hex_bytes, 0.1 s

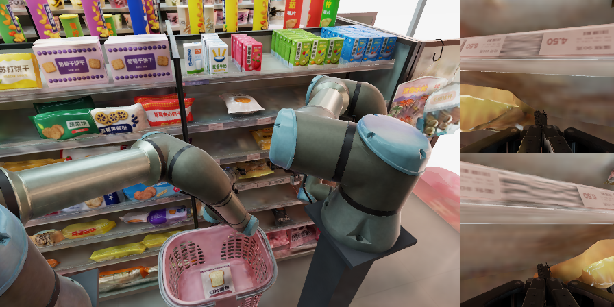R 195 807 1029, -61 46 65, -79 -22 -58, 0. L 26 806 984, 21 45 86, -97 21 13, 0. Camera 343, 0 59 81, 100 0 0

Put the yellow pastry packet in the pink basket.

800800800800800800FFF800800800800800800FFA
